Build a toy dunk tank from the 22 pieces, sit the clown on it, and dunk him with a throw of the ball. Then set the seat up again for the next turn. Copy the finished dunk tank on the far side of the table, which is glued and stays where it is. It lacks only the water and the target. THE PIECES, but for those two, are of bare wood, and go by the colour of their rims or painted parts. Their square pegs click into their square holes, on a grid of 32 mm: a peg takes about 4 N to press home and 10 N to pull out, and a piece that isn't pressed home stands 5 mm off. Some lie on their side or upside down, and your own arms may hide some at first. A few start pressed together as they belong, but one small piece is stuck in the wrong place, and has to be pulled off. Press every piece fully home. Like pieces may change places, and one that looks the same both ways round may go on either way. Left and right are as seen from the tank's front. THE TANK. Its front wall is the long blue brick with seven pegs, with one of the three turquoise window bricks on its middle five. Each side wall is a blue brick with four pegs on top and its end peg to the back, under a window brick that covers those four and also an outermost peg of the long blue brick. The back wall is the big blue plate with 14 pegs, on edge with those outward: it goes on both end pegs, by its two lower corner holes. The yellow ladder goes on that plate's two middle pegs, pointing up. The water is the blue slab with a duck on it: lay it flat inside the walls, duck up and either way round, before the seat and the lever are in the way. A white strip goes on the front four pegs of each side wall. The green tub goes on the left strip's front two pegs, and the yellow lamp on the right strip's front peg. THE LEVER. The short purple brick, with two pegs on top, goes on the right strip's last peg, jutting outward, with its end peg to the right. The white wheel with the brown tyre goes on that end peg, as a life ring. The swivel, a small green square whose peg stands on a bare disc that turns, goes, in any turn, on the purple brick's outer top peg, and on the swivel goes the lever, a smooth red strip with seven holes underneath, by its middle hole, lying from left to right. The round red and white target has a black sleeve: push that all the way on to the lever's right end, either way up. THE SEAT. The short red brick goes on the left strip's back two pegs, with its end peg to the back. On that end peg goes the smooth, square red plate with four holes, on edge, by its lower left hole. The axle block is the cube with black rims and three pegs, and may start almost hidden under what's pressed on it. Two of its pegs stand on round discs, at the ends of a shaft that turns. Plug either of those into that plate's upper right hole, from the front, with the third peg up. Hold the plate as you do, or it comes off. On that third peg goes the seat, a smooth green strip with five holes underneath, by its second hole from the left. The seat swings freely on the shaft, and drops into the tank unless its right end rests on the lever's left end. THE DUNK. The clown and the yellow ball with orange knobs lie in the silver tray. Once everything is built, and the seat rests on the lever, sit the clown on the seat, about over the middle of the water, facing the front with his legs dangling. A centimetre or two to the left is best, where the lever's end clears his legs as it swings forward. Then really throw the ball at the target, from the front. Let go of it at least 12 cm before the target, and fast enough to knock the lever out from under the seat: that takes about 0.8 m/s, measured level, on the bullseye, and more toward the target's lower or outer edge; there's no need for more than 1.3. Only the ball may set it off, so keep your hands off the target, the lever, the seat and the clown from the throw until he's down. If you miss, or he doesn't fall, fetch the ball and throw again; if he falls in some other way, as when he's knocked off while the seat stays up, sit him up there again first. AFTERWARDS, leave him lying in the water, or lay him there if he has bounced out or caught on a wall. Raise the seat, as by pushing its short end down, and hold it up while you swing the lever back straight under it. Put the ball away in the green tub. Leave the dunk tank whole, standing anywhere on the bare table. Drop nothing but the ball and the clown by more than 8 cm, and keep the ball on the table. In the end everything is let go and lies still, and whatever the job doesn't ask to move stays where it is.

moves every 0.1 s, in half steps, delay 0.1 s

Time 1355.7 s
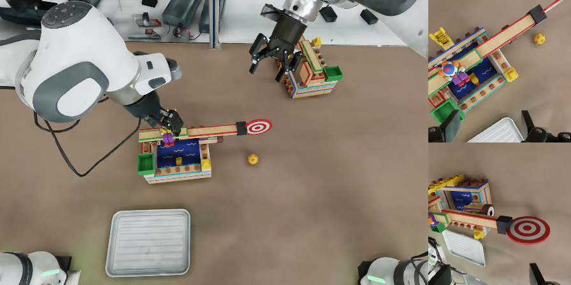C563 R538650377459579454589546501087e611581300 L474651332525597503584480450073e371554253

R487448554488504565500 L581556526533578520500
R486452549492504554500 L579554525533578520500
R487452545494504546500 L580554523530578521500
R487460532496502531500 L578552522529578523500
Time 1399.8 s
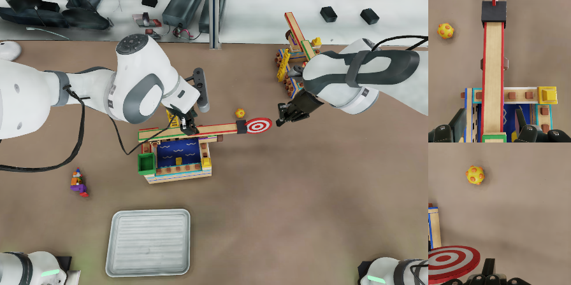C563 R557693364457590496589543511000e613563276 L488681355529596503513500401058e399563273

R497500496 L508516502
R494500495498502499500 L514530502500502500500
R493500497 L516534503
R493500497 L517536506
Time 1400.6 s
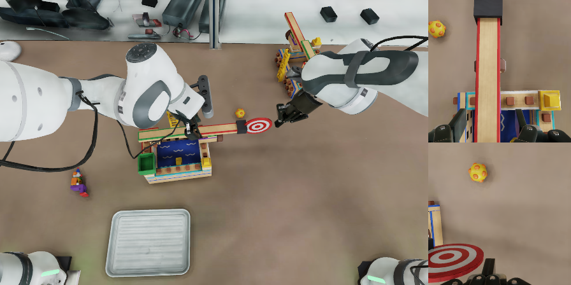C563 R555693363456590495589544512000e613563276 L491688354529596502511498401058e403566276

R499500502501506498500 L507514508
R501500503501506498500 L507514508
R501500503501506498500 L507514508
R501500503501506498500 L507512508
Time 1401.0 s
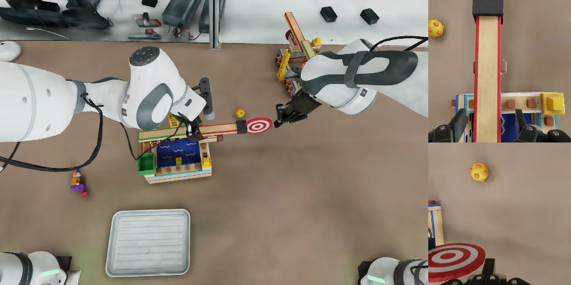C563 R555693363456590495589544512000e613563276 L491691354529596501511498401058e405568277

R501500503501506498500 L507508508
R502500501501506498500 L505504507
R502502501 L505500507
L504498506
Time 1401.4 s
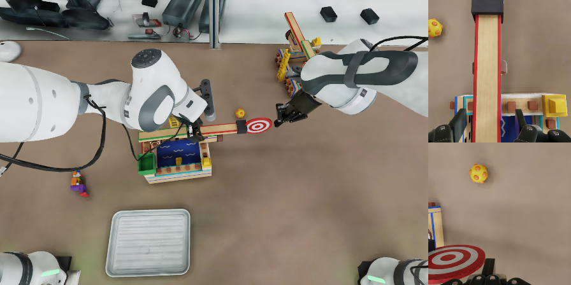C563 R555693363456590495589544511000e613563276 L492692354529596501511498401058e406568277

L504498506
L502500505
L502500505
R502502496 L502500505
R502502496 L502500505
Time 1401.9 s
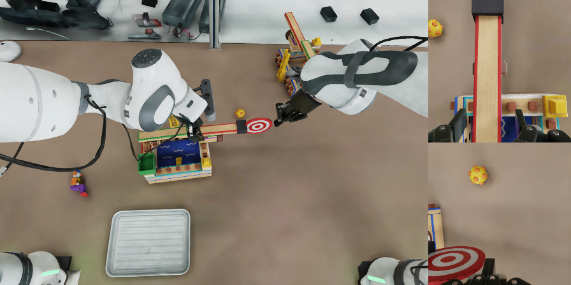C563 R555693364456590496589544510000e613563276 L492692355529596502511498401058e406568277

R502502496 L502500505
L500500504
hold
hold
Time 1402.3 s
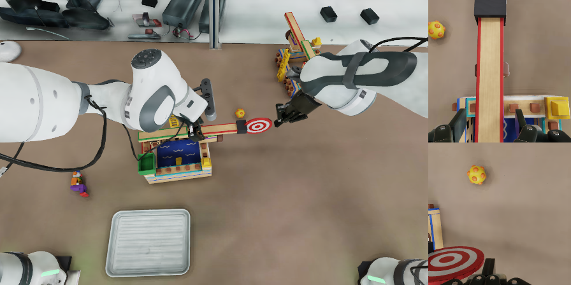C563 R555693364457590496590543509000e613563276 L493692355529596503512499401058e406568278

hold
hold
hold
L499500497500500500460
L499500497500500500460
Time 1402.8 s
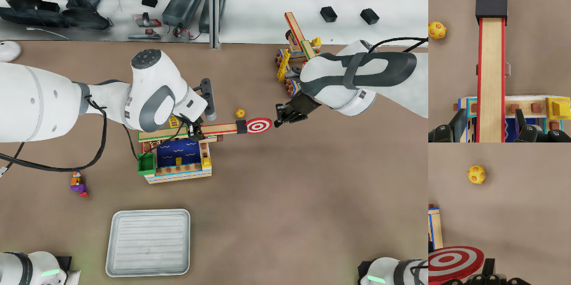C563 R555693363457590496590543509000e613563276 L493692356530595503512500401058e406569278

L499500497500500500460
L497500496500500500460
L497500496500500500469
L497500496500500500469
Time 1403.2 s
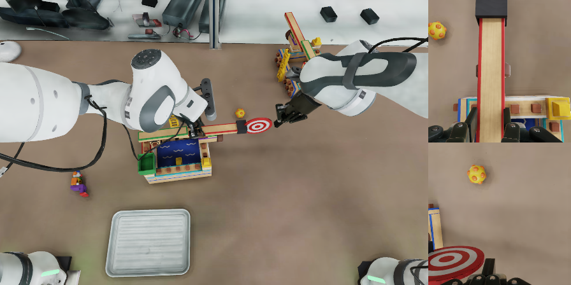C563 R555693363457590496590543509000e613563276 L493692356530595503512500401031e406569278

L497500496500500500469
hold
hold
hold
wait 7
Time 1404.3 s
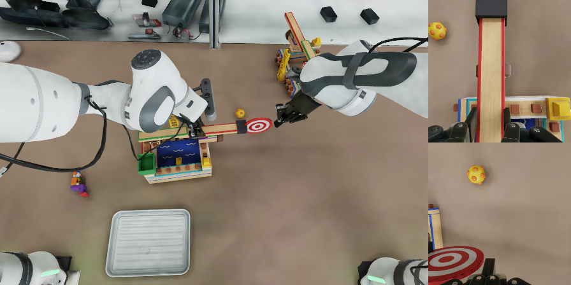C563 R555693364457590496590543509000e613563276 L493692356530595503512500401031e406568278

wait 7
R496498498
R495498497
R492498498
R492498498
R489498499 L501500498
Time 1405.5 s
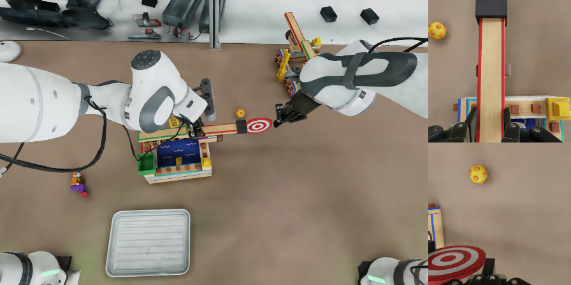C563 R554693363457590496589544509000e613563276 L493692356530595503512500401031e406568278

R487498498 L504498500
R486498498500498500500 L509498500501500498490
R486498498 L513496502
R485498499499498502500 L517496502
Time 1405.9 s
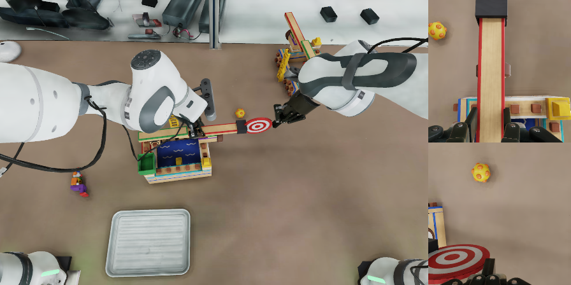C563 R553693363456590496589544510000e613563275 L493692356530595503512500401031e406568278

R483496498 L521494503502500496490
R485496499 L521494503
R485496499 L521494503
R485498499 L521494503
R485498499 L521494503
R490498502 L514496502
R496500503500500500500 L511498501
R502502505 L504500500500500500490
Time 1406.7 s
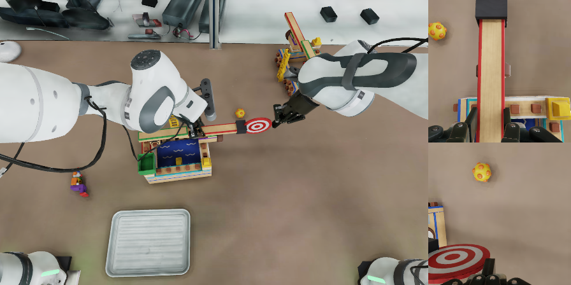C563 R553692362456590496589544510000e613563275 L493692356530595504512500401031e406568277

R506504505501500498500 L498500499
R506504505
R513504506
R519504507
R523504507
R528504507
R524504505
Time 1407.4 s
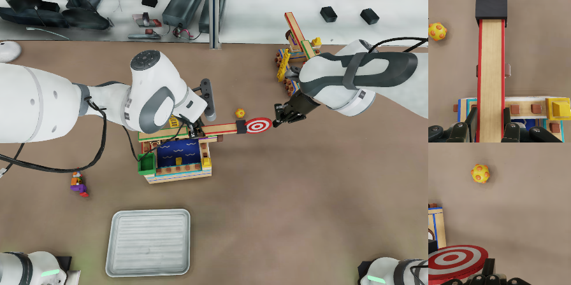C563 R554692363456590496589544509000e613563275 L493692356530595504512500401031e406568277

R519504502
R515502501
R513502500
R512502499
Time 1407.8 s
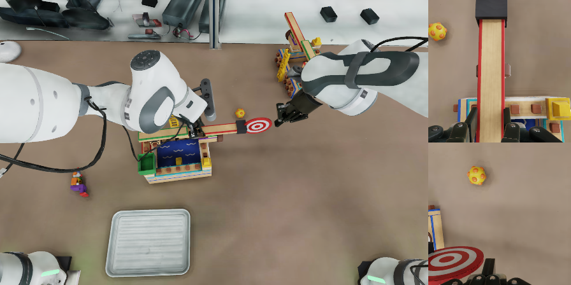C563 R556693364456590496590544508000e613563276 L493692356530595504512500401031e406568277

R509502500
R507500499
R507500499
R505500498
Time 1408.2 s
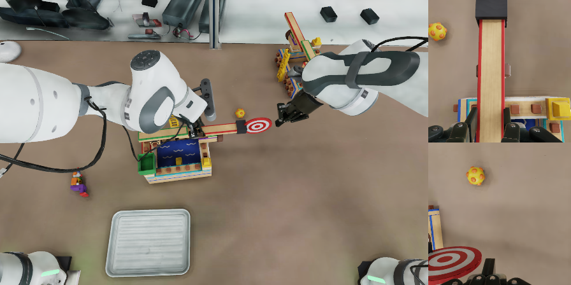C563 R556693364456590497590544509000e613563276 L493692356530595504512500401031e406568277

R505500498
R505500498
R505500498
R504500497
R502500496
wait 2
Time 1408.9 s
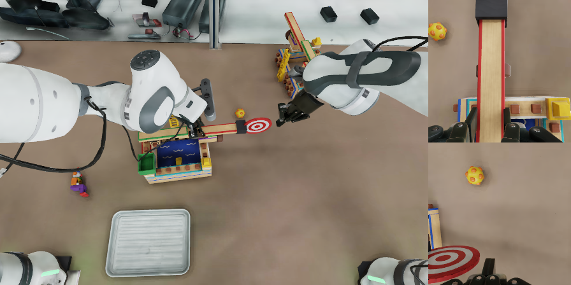C563 R557693364457590496590543510000e614562275 L493692356530595504512500401031e406568277

hold
hold
hold
R513480502 L498500499500500500527
R527460504 L498500499500500500527
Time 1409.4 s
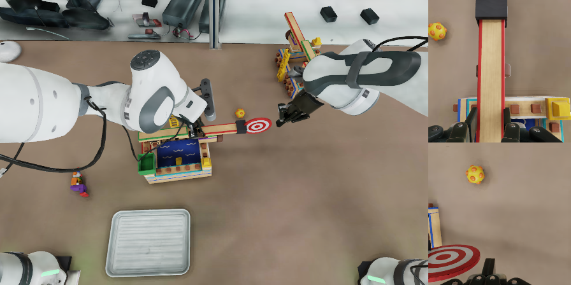C563 R557693363457590496590543510000e614562275 L493692356530595504512500401031e406568277

R536418508499500502500 L498500499500500500527
R539386512498500504500 L499500502502498501521
R528356520498494514500 L490472511503498499509
R518340531495490524500 L482446514
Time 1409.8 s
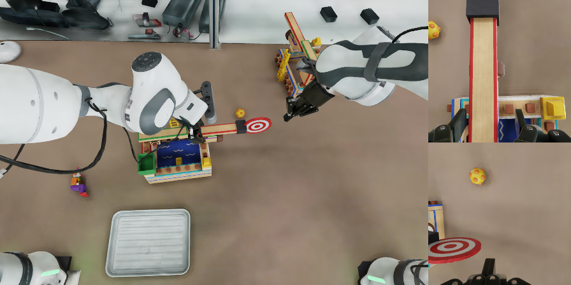C563 R561685364457590495589543513000e617560272 L493693353530595502511499401058e406568277

R512336544495482533500 L457416510500494500500
R512342554494476539500 L431396505495490502500
R504348560496474545500 L386412496485478504500
R495350566496474549500 L353438491478470505500
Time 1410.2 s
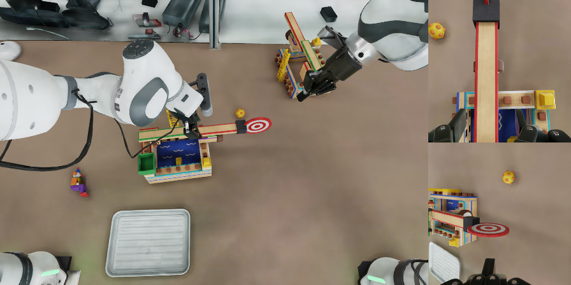C563 R566656366444582486579558520000e625557267 L488683353530596499513496401058e400564274

R489362570497478547500 L332468486470460508530
R484378574499480544500 L326486483466456510530
R482402574499484535500 L332492481461450512530
R481420571500488527500 L340492483460448514518
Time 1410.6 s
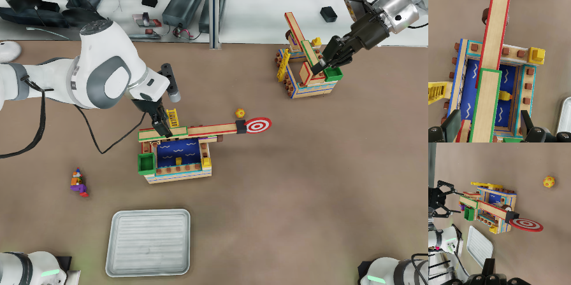C563 R568632370429567477561574527000e627558270 L464678349526596487531479407075e388559269

R480444564501492521500 L343490484458446518506
R479456557501494516500 L342490486458444522500
R479476548500496513500 L343490489457444528500
R480490541499498511500 L342490491458442533500
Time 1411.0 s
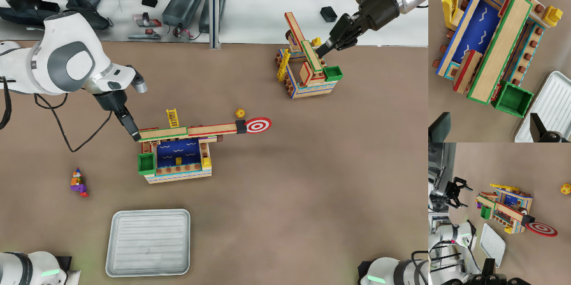C563 R568622374426562473554578530000e626560276 L438678344522593469556462426088e381557268

R482500538500500509500 L345492494458444536500
R483504536500502509500 L345490499459446538500
R484504534500502509500 L345492503459448543500
R484502534500502509500 L344498509460450547500
